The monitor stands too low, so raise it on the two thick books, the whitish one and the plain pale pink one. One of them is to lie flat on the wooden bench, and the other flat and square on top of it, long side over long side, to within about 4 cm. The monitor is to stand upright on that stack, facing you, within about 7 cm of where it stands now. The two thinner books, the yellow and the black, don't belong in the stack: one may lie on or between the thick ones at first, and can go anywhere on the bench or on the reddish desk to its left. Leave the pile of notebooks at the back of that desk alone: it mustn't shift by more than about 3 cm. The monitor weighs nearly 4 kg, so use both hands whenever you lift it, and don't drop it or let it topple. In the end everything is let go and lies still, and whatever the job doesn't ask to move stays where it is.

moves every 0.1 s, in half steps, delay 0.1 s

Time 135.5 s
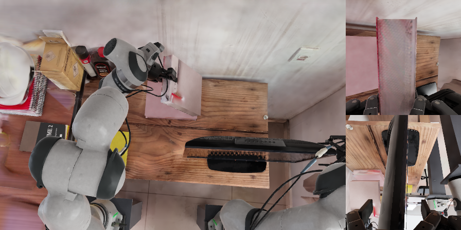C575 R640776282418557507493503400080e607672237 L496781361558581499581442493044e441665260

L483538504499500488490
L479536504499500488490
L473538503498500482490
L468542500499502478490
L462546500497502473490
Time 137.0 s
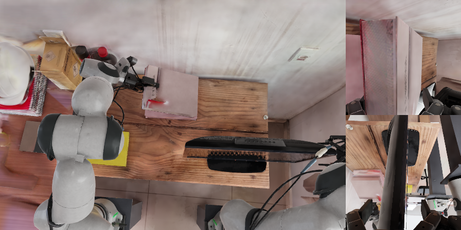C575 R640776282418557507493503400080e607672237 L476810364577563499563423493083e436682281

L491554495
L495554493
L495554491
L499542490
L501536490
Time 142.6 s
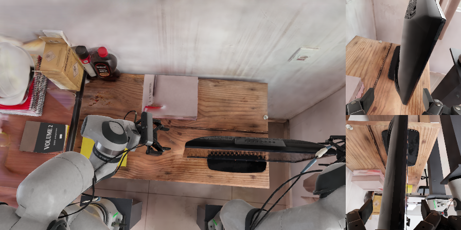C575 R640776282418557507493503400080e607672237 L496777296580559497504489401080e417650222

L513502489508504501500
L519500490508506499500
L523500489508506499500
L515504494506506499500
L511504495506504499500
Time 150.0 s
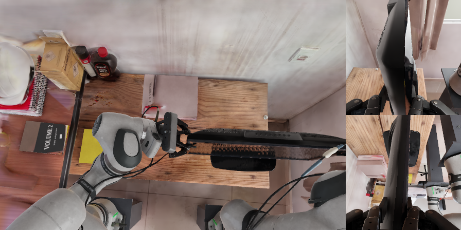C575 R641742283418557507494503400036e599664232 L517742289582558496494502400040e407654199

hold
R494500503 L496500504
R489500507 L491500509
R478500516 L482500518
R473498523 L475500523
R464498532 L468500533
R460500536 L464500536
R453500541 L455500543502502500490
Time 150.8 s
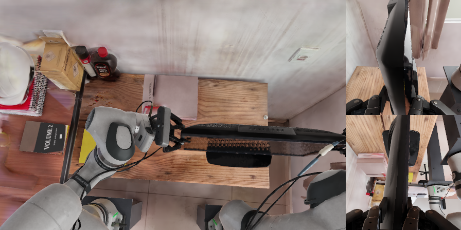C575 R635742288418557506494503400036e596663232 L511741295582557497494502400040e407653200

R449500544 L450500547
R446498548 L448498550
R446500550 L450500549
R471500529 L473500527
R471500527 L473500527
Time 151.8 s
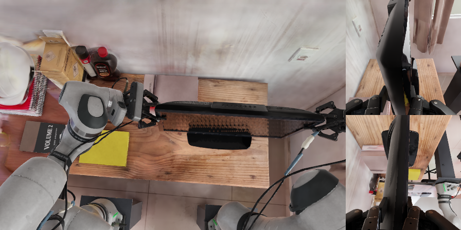C575 R614741307418557506495503400036e587659233 L489741315582558497494504400040e411651210

R461498540 L464500532
R463498538 L466500534500502500490
R471498529 L473502525
R464496536 L466502532
R464496536 L466500530
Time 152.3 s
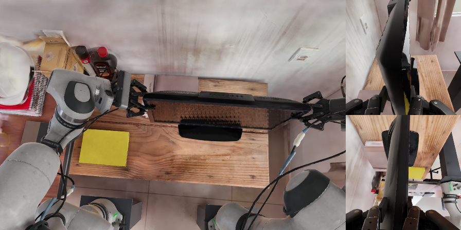C575 R604741316418557506495504400036e583658234 L480740324582558498494505400040e412651217

R471498529 L473500525
R463498538504504500490 L466500532
R464498536 L466502532
R473496529 L475502525
R465496538 L466502530
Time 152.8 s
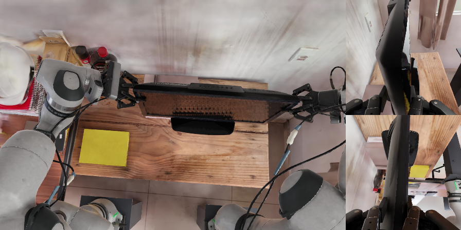C575 R595741324418557507495505400036e581657235 L470740332582558498493506400040e413651224

R465496538 L466500530
R472496531 L473502525
R465498540 L466502532
R465498538 L468502533
R472498531 L475502527
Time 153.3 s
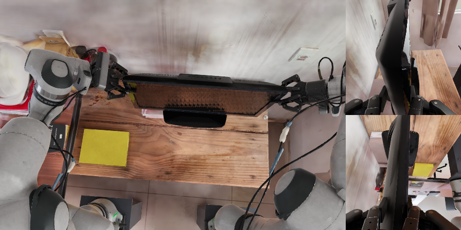C575 R586740331418557507495505400036e579657236 L461740340582558498493506400040e415651232

R465496540 L468502533500502500490
R467496539502504500490 L468500533
R474496533 L475502527
R465498540 L468504533
R467496539 L468504533
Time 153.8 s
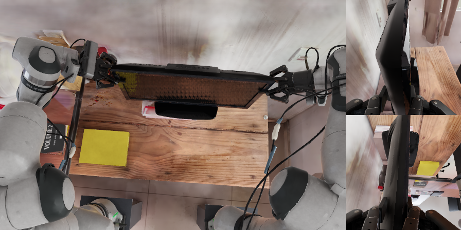C575 R576740340418557508495506400036e577657238 L452739349581558498493506400040e416653242

R474496533 L477502526
R467496541 L470502531
R467498539 L470504533
R460502548502506500490 L461508542
R458506550504506500490 L459512542
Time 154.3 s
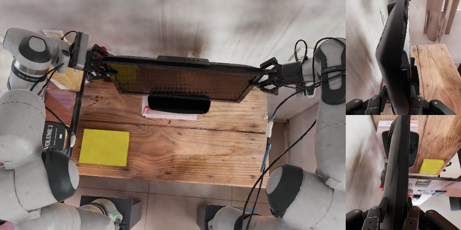C575 R567740349419558508495506400036e576658241 L442739358581558498493506400040e416657251

R474512535 L475520527498502498490
R483516526 L486524520
R492520521 L492530513
R496522516 L497530506
R503518510 L504524498
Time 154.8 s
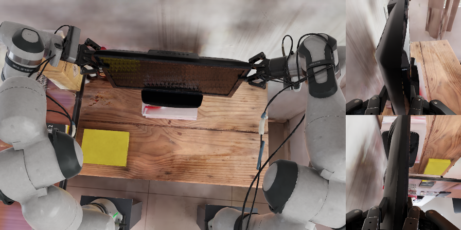C575 R559745355419558508494506400036e575660245 L435744365581558497492507401040e416662261

R505514507 L506522497
R505510507 L507518495
R505510507 L507518495
R505508507 L507516495
R505508507 L506516497
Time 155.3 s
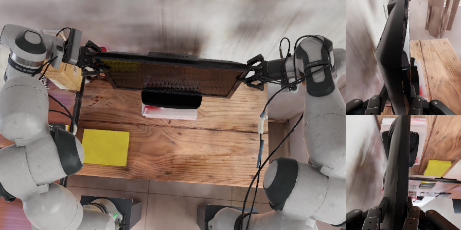C575 R559749355419557508494506400036e576661246 L435748365581558497492507401040e416663262

R505506507 L507516495
R505506507 L507516495
R505506507 L507514495
R505506507 L507514495
R505506507 L505514494
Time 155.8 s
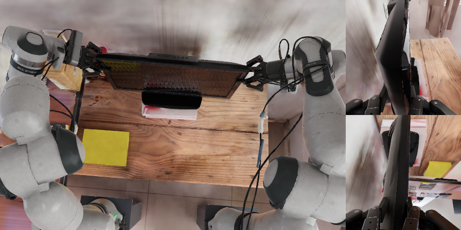C575 R559751355419557509494506400036e576661247 L435750365581558497492507401040e416663263

R505506507 L505514494
R505502507502504500540 L507510495498500498540
R505500507502504500540 L507508495498500498540
R505502507502504500540 L506508497498500498540
R509516507498506496536 L504526496496498502532
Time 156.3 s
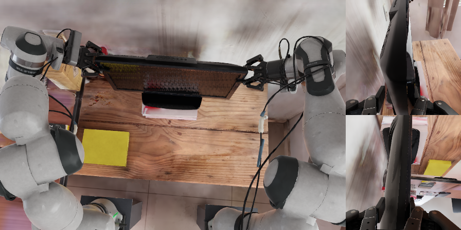C575 R559749355418556509495508400048e576661247 L435748365582557498492509401053e416663263

R502528502496504498527 L509538495494500503522
R502518502498502498518 L506524499498500502512
R504506502500502498509 L500504498
L498504496
L500504496
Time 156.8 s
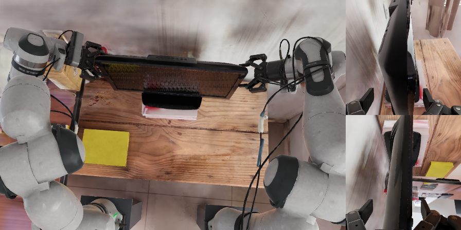C575 R560752356419557510493507401080e577661248 L435752365582557497492507401080e416663264

hold
hold
hold
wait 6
R533476496500500500509 L468478500500500500509
R565454491500500500509 L433454502500500500509
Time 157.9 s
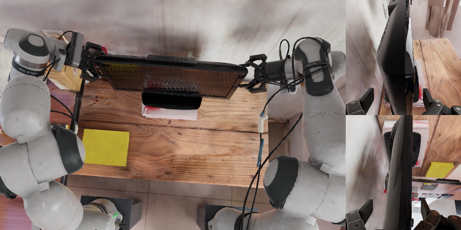C575 R561752356419558510492507401081e577661247 L435752365582557497492507401082e416663264

R587436482500500502507 L412436494498500500506
R577444475 L419442487
R544468471 L454468481
R517484472 L477484475
R503494474 L489494475
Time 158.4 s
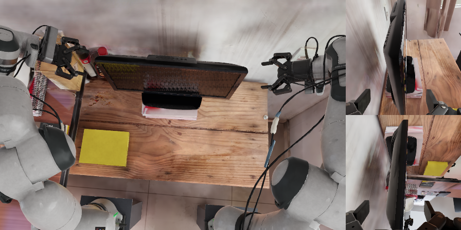C575 R577740351419557511492507401089e580661244 L418740362582558497492506400089e411663262

R504496478 L490494479
R510494481 L490496485
R508494485 L493496487
R504496486 L491496487
R504496486 L491494487
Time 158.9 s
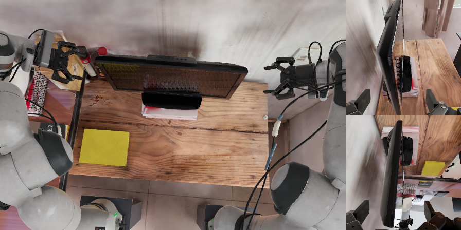C575 R579738346419557511492507401089e579659241 L416739357582558497492506400089e411661259

R506494485 L492494485
R505496489 L495496489
R501498494 L497498494
hold
hold
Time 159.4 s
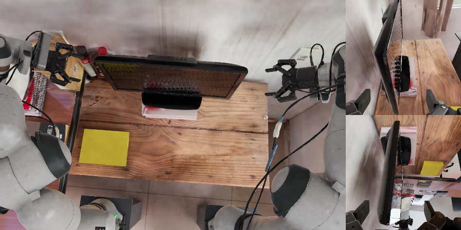C575 R579738343419557511492507401089e578658239 L414738355582558497492506400089e410660257

hold
hold
hold
hold
hold
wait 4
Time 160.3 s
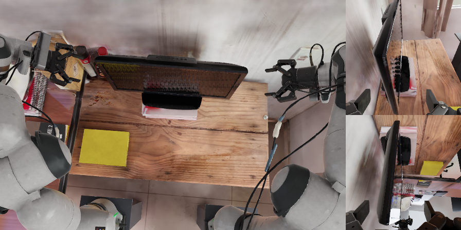C575 R579738343419557510492507401089e578658239 L414738355582557497492506400089e410660257

hold
hold
hold
hold
hold
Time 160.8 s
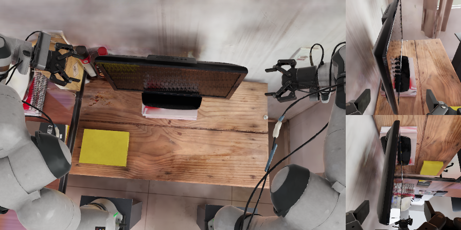C575 R579738343419557510492507401089e578658239 L414738355582558497492506400089e410660257

done
